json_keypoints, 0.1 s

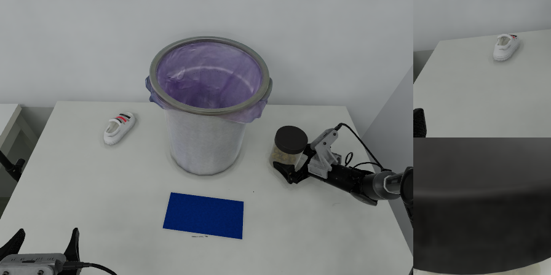R 461 -230 30, 67 62 -40, 67 -74 -2, 94. L 181 302 160, 97 8 -23, 6 -99 -9, 94. Camera -8 16 690, 63 -1 -77, 0 -100 2
{"right": {"points": [380.8, -304.4, 78.3, 423.1, -187.5, 31.5, 499.9, -271.5, 29.4]}, "left": {"points": [64.5, 293.2, 187.7, 184.2, 245.7, 155.2, 177.8, 358.9, 165.3]}}

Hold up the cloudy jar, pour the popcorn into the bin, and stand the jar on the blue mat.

{"right": {"points": [382.5, -301.5, 79.3, 422.8, -183.5, 33.4, 501.6, -265.5, 32.9]}}
